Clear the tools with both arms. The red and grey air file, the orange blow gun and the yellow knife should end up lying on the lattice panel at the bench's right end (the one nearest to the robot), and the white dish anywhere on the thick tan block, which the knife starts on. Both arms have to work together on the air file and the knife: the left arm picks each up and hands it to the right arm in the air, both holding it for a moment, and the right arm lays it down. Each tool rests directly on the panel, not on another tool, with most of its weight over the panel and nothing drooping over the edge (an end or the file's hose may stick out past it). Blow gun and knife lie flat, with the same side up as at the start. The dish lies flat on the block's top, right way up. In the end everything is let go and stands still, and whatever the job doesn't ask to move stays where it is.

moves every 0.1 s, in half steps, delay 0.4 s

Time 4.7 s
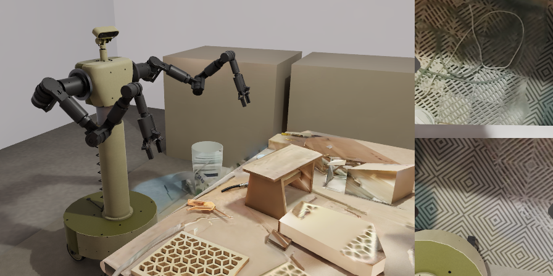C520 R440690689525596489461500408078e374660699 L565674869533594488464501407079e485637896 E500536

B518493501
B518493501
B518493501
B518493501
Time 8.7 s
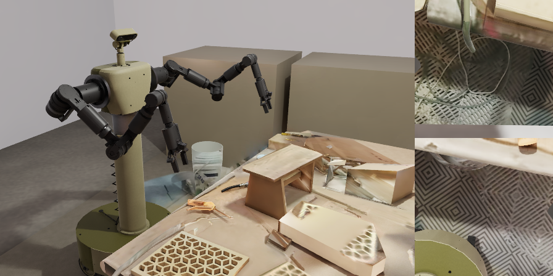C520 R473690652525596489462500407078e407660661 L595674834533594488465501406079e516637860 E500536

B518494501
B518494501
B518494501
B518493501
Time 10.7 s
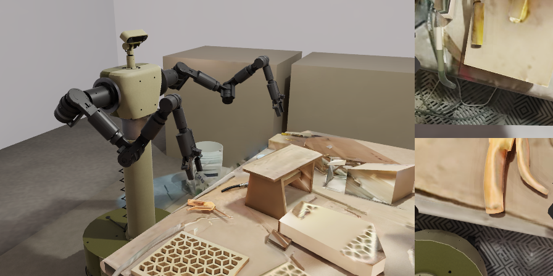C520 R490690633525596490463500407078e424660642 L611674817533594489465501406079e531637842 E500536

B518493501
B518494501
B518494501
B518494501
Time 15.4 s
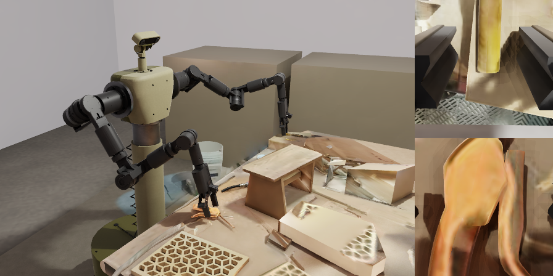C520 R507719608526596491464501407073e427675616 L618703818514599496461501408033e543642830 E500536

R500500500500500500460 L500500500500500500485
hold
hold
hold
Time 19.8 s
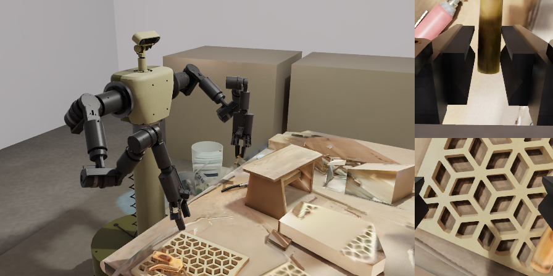C520 R483692550529596497488501401069e416659574 L539686687494599487410501543017e538640755 E500536

R532472616501466497500 L474498475500508500490e497478486
R532474616502464496500e532484523 L489500488e504480495
R532476616502462496500e529482522 L496500498
R533480617503460494495
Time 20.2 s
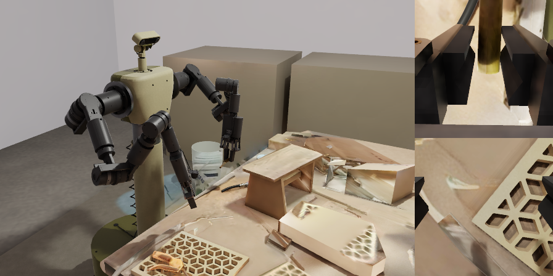C520 R489686572529596504510501400069e423658580 L526686676492599488417500555017e532637745 E500536

R533482617503460494495
R533486617504460495492
R536486618506458494500
R536488618505456493494e528482537
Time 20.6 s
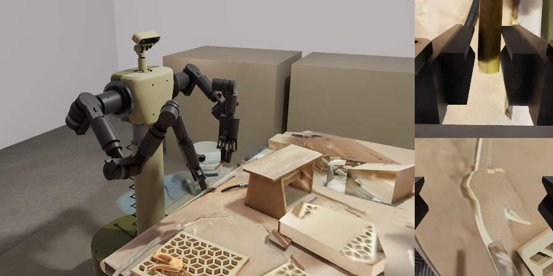C520 R496680600529595514540502408069e432655587 L522685672492599488419501559017e531634742 E500536

R536492618507456492500e528480537
R533492613508458493493
R531492609506460494500
R524494581504470495500
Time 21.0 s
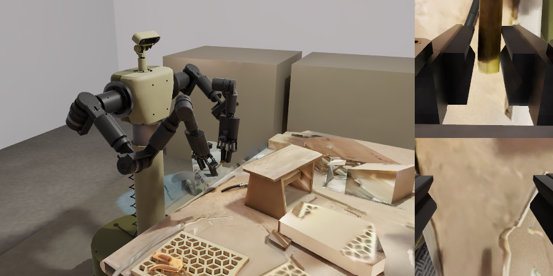C520 R504677625527593526567502425060e439652597 L522685672492599488419501559017e531634742 E500536

R516494556502480496500
R507496528502490499500
R502500503
hold
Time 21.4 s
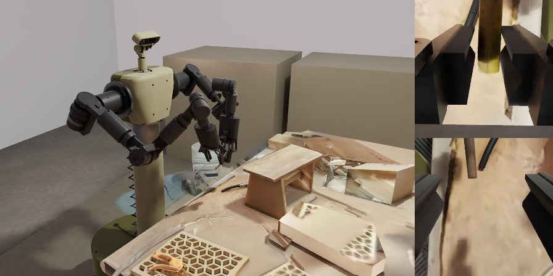C520 R511676649521590538586501450052e445648605 L522685672492599488419501559017e531634742 E500536

hold
hold
R501508502492500502494
R501516506483500507494
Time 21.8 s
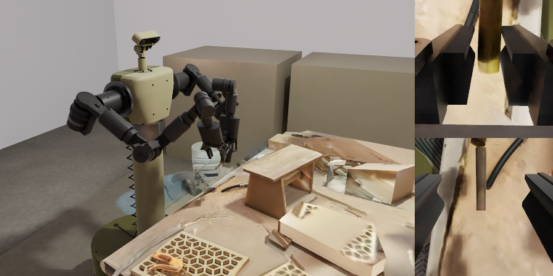C520 R512676654519590540590501455051e447646608 L522685672492599488419501559017e531634742 E500536

R501518509480500509490
R501520506480500509495
R502524508484500509494
R503528510488500507500
R503530510495500503500e501496497
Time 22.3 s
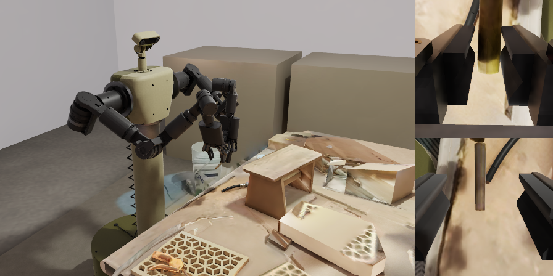C520 R513677654517592535590501455045e448644610 L522685672492599488419501559017e531634742 E500536

R502528508e495506487
R500516504500500500464
R502504499499500498464
R500500500500500500476
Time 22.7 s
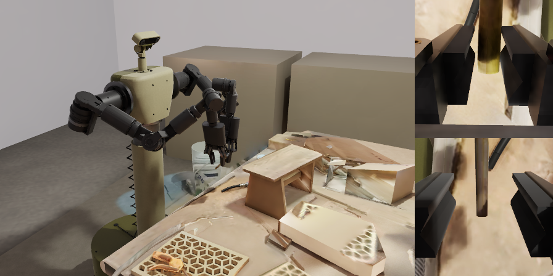C520 R513683657511597523590501456037e451639615 L522685672492599488419501559017e531634742 E500536

R500500500500500500488
R500500500500500500488
R500500500500500500488
hold
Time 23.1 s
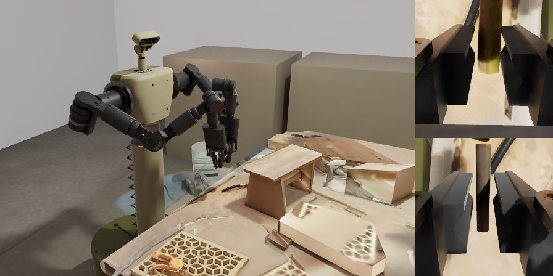C520 R514686658511597523590500456014e451640614 L522685672492599488419501559017e531634742 E500536

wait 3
L500500500500500500526
L500500500500500500526
L500500500500500500523
L500500500500500500507
hold
hold
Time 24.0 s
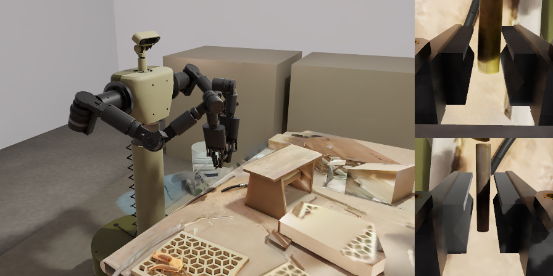C520 R514686658511597523590500456014e451640614 L522685672492599488419501559026e531634742 E500536

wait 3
R488502475 L505492509
R477502448 L513486518
R465502419501506502490 L524486530498502501500
R455502397500510500490 L533484537498506501500
R451506387498514501490 L544502532493514500500
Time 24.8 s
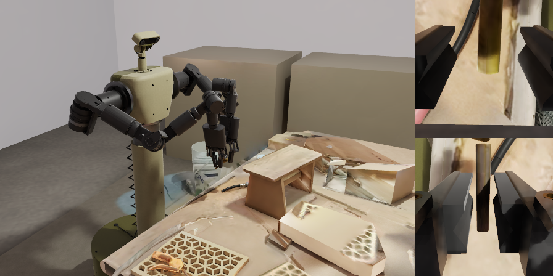C520 R513686657511597523590500456014e450640612 L522685673492599488419501559041e532634743 E500536

R450508388498518501490 L554520526488522500500
R448508385500522500490 L553532520489524502508
R449508386501524502490 L553538516489522502508
R453510386501530502490 L551538512488522500509
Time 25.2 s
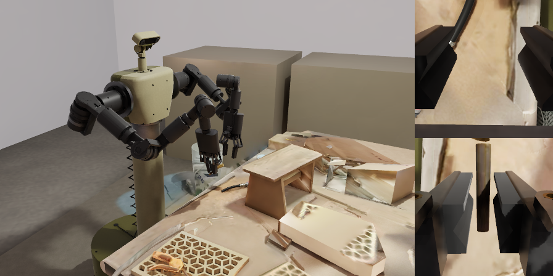C520 R506686639512597522588500452014e444646600 L528682679492599486422502562041e536634748 E500536

R457512382500536500490 L550536515488524500505
R466512388498542501490 L550536515489524502507
R473512396498546501490 L552538514489522502505
R480514405500546500490 L549536513489522502507
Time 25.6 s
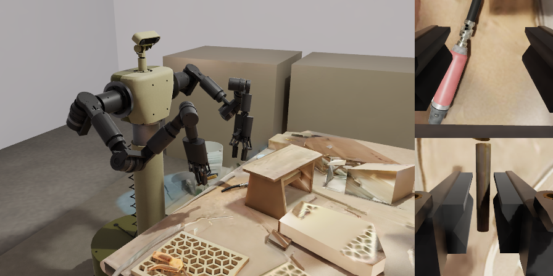C520 R495687614516597520578500437014e432651585 L540688683489597479435509576047e542639759 E500536

R485514414500546500490 L546534513489522502505
R487512417500546500490 L541530511491520501506
R487512417500546500490 L535526510493516500505
R487512417500546500490 L525518507494510501500
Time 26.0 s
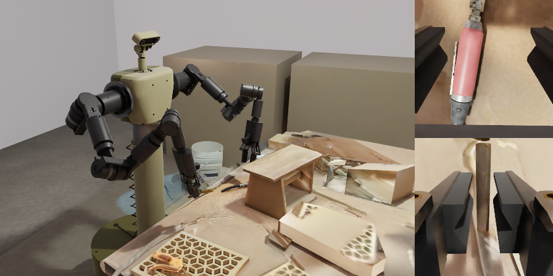C520 R488689592521597514554501416014e421654576 L551696686484595474451515586053e545642767 E500536

R487512417500546500490 L515512505497506502500
R487512417500546500490 L506506503
R487512417500546500490
R487512417500546500490
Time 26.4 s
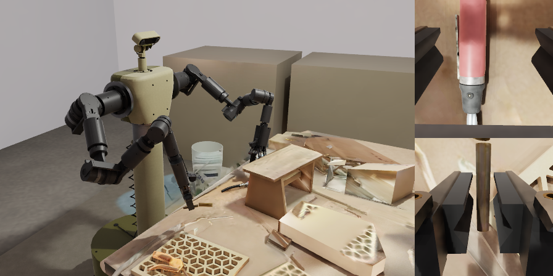C520 R485692574525597506521501402014e414657572 L560702688480593471464521591057e546642771 E500536

R486514420500546500490
R489518421498544501490
R490524423498542501490
R497534451500526500490
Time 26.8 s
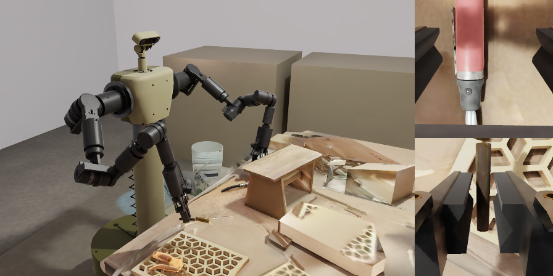C520 R483694556526597497486501401014e410657570 L561704688478593470466521592058e546642772 E500536

R506542478500510500490
R505526493
R500506500
hold
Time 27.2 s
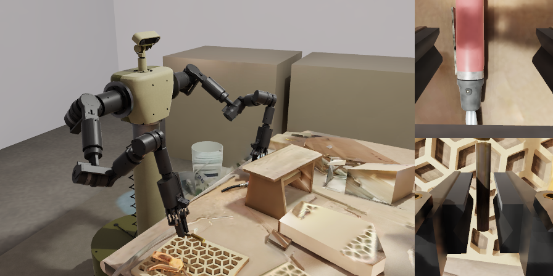C520 R481699539523597489456500410014e409657569 L561704688478593470466521592058e546642772 E500536

hold
hold
R505516497 L517516493501498490500
R511532496 L534530487502494483500
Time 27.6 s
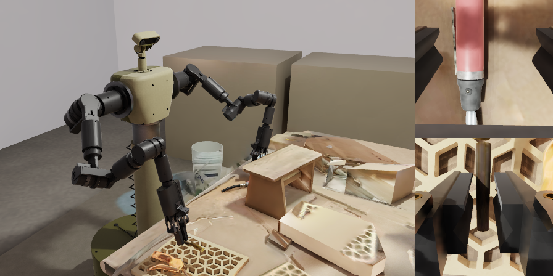C520 R480703536522597487452500412014e408659570 L561704688478593470466521592058e546642772 E500536

R511540496 L534536487502494483495
R511540496 L529538486502496483495
R505530497 L516534488501498490495
R502522499 L502530492
R500518500 L499526494
R500516500 L499526494
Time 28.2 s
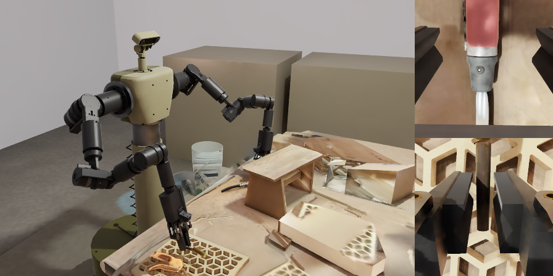C520 R483709536523597487452500412014e408661571 L568709686490595470465525590056e545644772 E500536

R500510500500500500518 L500514496500500500460
R500502500500500500518 L499504498500500500460
R500500500500500500516 L500500500500500500460
R500500500500500500505 L500500500500500500474
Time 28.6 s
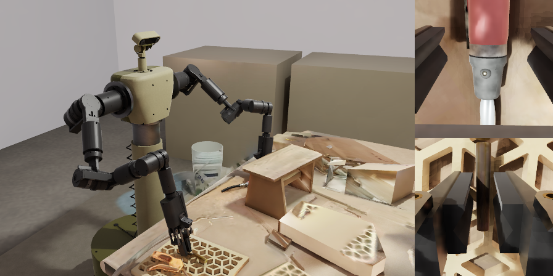C520 R483714535523597488452500412014e408663572 L569715684493595470465525590052e544646770 E500536

L500500500500500500474
L500500500500500500474
hold
hold
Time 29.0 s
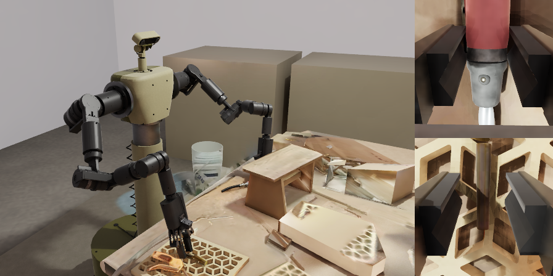C520 R483715535523597488452500412029e407663572 L568717684493595470465525590027e543647770 E500536

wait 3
R500474500 L498490501
R501448502 L495478503
R506426527500488500500 L491472505
R512414553502478499500 L489468504
R517430582501468497500 L477464508
R521452601498460497500 L467460510
R522458610498458497500 L455456510502498499490
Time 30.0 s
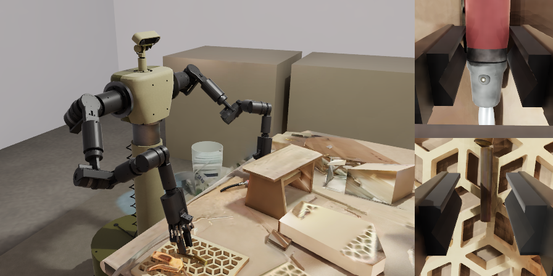C520 R484708537523597488454500411029e409661571 L567715684493595471465525590027e544647770 E500536

R520458611501458497500 L449450508
R522460610501458497500 L444454500500490500490
R523462609501458497500 L441460490500480500490
R525464612502458496500 L443470482500476500490
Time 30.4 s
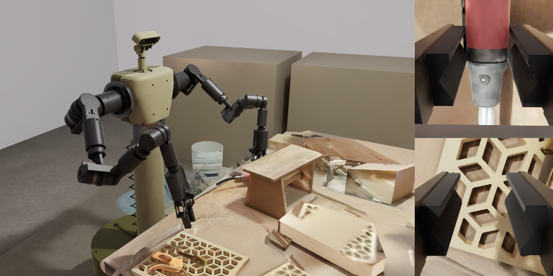C520 R487694555526596494477500403029e414657572 L561706686493595471464525590027e544646772 E500536

R525468612501458495500 L449478476500474500490
R528472613501458495507 L450480473500474500490
R529474615501460495507 L450480473500472500490
R529478615503460494510 L450480473500472500490e467512450
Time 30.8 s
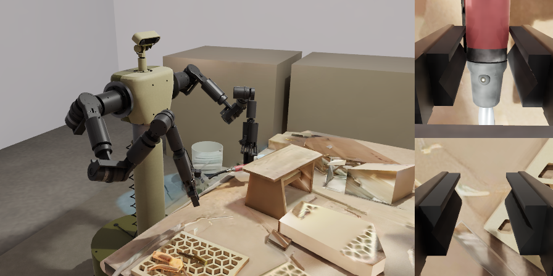C520 R491687576529596502505501400029e420655575 L551697686495595471456524586027e544647771 E500536

R531482614504460495507 L448478474499474498490e462510446
R532486616504462495510 L448480474500474500490
R535490616505462493508 L451480475500474500490
R534492615505462493511 L458482478500478500490
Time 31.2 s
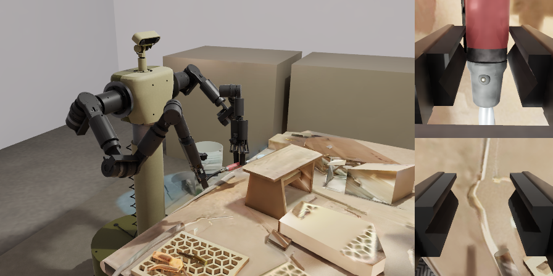C520 R498680603530594514540501408035e430653584 L538692680502596471436524573027e539648762 E500536

R534492615505464493508 L464486481500482500490
R532492611506466494511 L476490486500486500490
R531494607506466494508 L485492490499492498490
R523496579504474495508 L493496495
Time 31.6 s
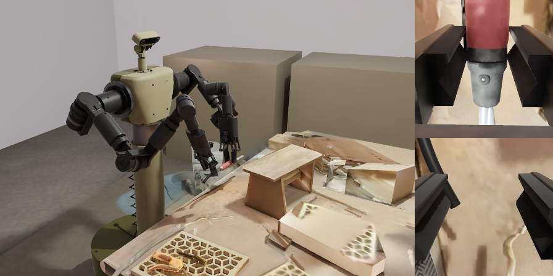C520 R505678628528593526565502424045e438651594 L527688674508596472422524558027e532649751 E500536

R515496554502484496505
R508498526501492497500 Le508490502
R501498506 Le508490502
hold
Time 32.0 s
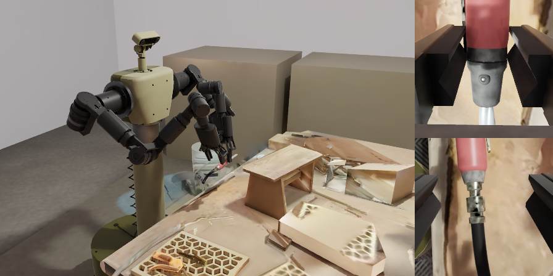C520 R512677651524590536582501443056e444648604 L523686672511595472417524551027e528648746 E500536

hold
hold
hold
hold
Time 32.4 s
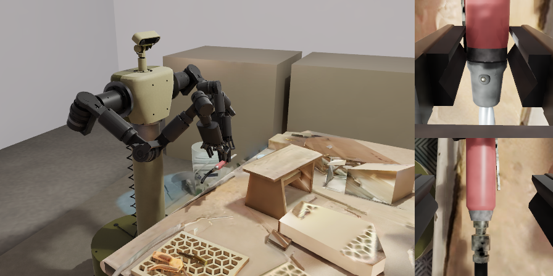C520 R514676656523589538585500448059e446647607 L522685671511595472418525551027e528647746 E500536

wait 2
R499514498492500507496
R497528499484500512500
R499534503483500510494
R500538504484500509500
R501536506491500505500
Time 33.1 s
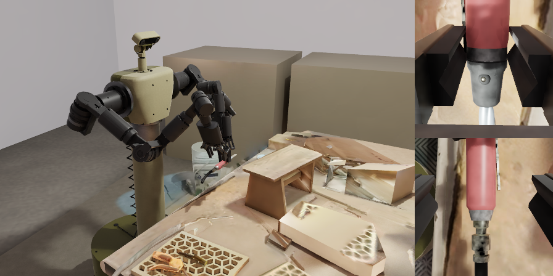C520 R514677656522590537585500448059e446646607 L522685671511595472418525551027e528647746 E500536

R505534509
R503520505500500500460
R501504502500500500460e499496491
R500500500500500500460e501492490
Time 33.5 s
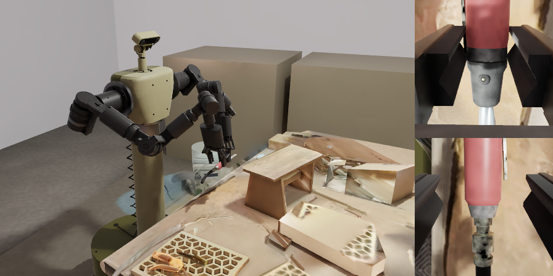C520 R513684656516595527585501448053e448643611 L522685671511595472418525551027e528647746 E500536

R500500500500500500475
R500500500500500500475
R500500500500500500475
hold
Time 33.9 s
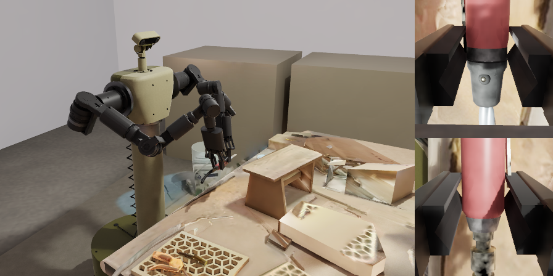C520 R514687657515595526585500448027e448644611 L522685671511595472418525551027e528647746 E500536

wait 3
L500500500500500500526
L500500500502500499526
L500500500500500500524
L498500501500500500508
hold
hold
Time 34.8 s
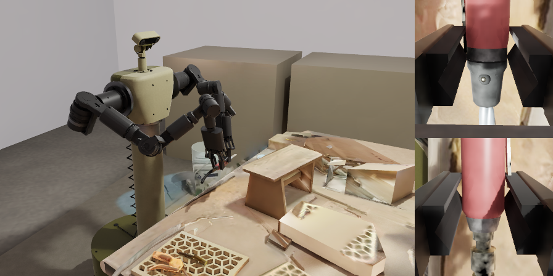C520 R514688657515595526585501448027e448644611 L522685671511595472417525551036e528647746 E500536

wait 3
R491500480 L511480515
R482500457 L520460530
R469502430498502501490 L536460558
R461502412498504501490 L553470585
R455504401499508503490 L559496595
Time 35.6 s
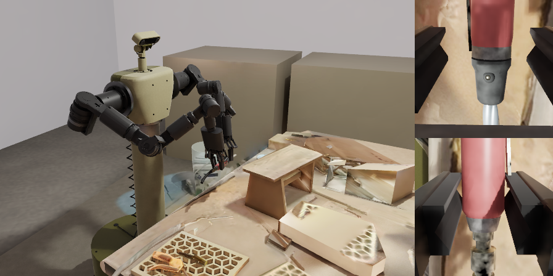C520 R513687657515595526585501448027e447645609 L522684672512595472417525551051e529647747 E500536

R454504400498510504490 L561522599e542528593
R454504400497512502490 L562530600e536530604
R454504400497512502490 L566530603
R457506398498518504490 L567530600506498506500
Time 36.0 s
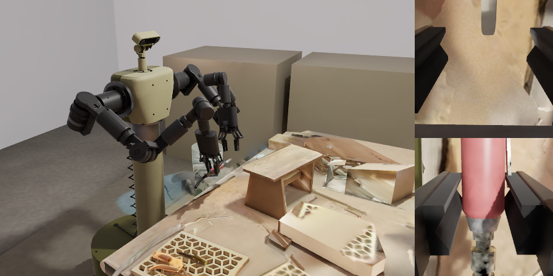C520 R507687642516596525584500446027e443647600 L531677685512595471418526550051e535646755 E500536

R478508441498512501490 L537522560499498498500
R480504440498512501490e493526465 L535518561495498496500e589250723
R478508413498526501490e485530453 L557524592494500494500e552278735
R479512396498538501490 L574526628496492500500e496368713
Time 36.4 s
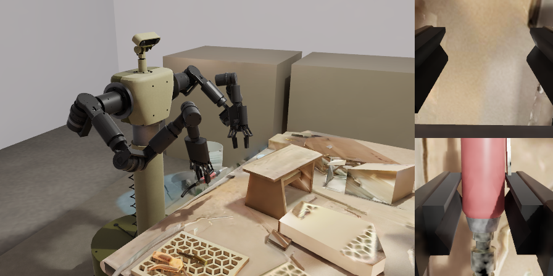C520 R497688620516596522579501439027e435651587 L545683707511596473417523551051e545648777 E500536

R492512410499540498490 L579526620496490498500
R504512426499542498490 L563532602
R511512434499542498490 L562532600499494498500
R511510438499540498490e484504477 L560532601500492500500
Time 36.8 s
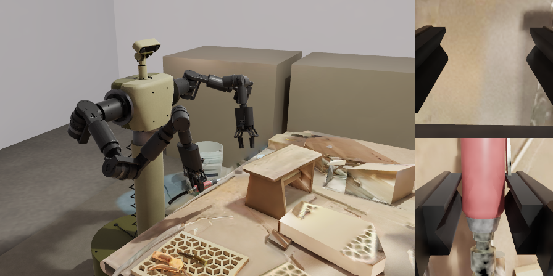C520 R492688603518597518567501426027e430655578 L555687721511596472419524553051e555623809 E500536

R512510440502540499490e485504478 L545530575501474502500e473528550
R511510438502540499490 L529526546503456501500e488516519
R514512439499540498490 L513524523503456501500
R513510438499542498490 L506518510504456502500
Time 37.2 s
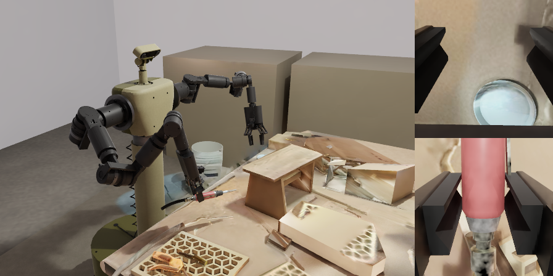C520 R493690588524596511541500409027e427659573 L569693745513595472417526550051e547619835 E500536

R512512440499542498490 L508520509503456501500
R512508440499542498490 L504516507500456500500
R512510440501540497490 L502518508502456499500
R511510438501540497490 L502516508502456499500
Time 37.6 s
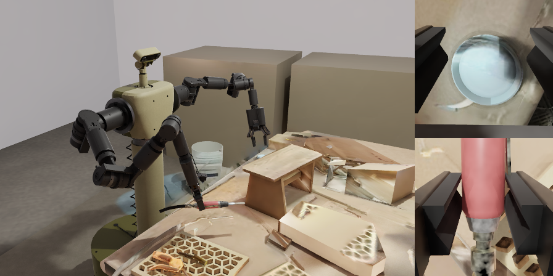C520 R496692575527596503511500401027e426660570 L574699755518596479405522522051e544621841 E500536

R511510438500542500490 L502516508502456499505
R511510438500542500490 L503518510502456499505
R513518442499538498490 L502518508502458499505
R513526446499534498490 L504516507503460501500
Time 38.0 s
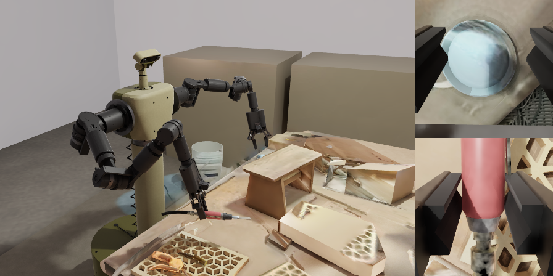C520 R499694562529596494479500402027e426660570 L575702756521597488403520488051e547626835 E500536

R512532468500520500490 L503512505501472502500
R509536488500506500490 L501508502501482502500e507546480
R505522497 L501504502501490502500e504544484
R502508499
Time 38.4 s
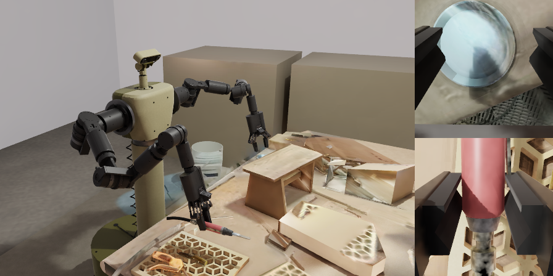C520 R501697548526595485450500413027e426660570 L575705758524597497413520456055e550630830 E500536

hold
hold
hold
R500524500 L492516498509498500486
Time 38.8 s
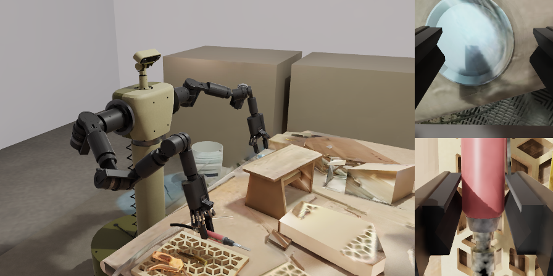C520 R502703545525595483445500416027e426662571 L575707758522597500418519446055e552636826 E500536

R498548501 L485530497516496500486
R498548501 L484534496516498500474e510554441
R497542499 L485536495516498500487e507568439
R500532500 L487536494510500501491
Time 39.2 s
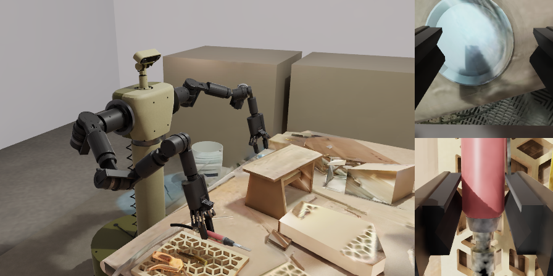C520 R503703545525595483445500416027e426662571 L575708759523597502419520445054e552637825 E500536

R498526501 L495530499
R500514500 L500518500e492544491
R500504500 L500510500e490550487
L498506501
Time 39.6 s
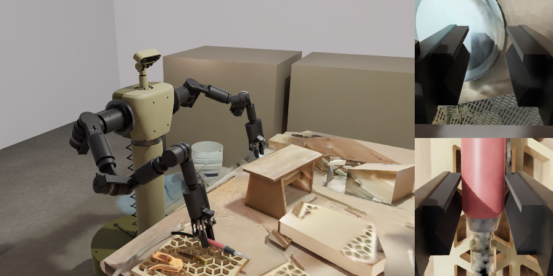C520 R503712546525595484446500416027e424667572 L573714758523597513420526446024e554645815 E500536

hold
hold
hold
R500500500500500500520 L500504500500500500477
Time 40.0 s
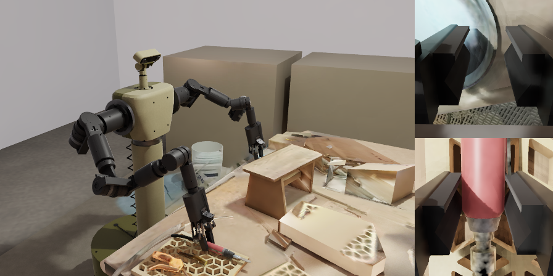C520 R503715546525595484445500416027e423669573 L572718758522596514420527447023e553653813 E500536

R500500500500500500520 L500508500500500500477
R500502500500500500519 L500506500500500500487e495524491
R500502500500500500507 Le495522491
hold
